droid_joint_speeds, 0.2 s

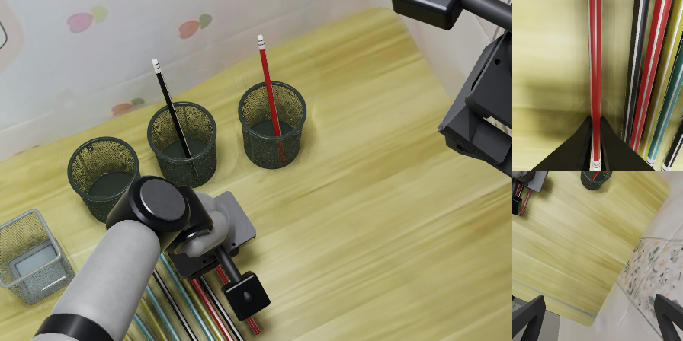R joints -105 54 -79 -105 106 71 12, 397 -150 412, 31 1 -95, 62 -76 20, 89. L joints -49 16 -66 -58 -57 -35 -53, 483 72 13, 7 1 -100, -22 98 -1, 7. Camera 189 111 872, 40 -14 -90, -33 -94 0

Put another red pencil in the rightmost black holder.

[0.00, 0.00, 0.00, 0.00, 0.00, 0.00, 0.00, 0.00, 0.01, -0.01, 0.01, 0.01, -0.01, -0.01, 0.02, 1.00]
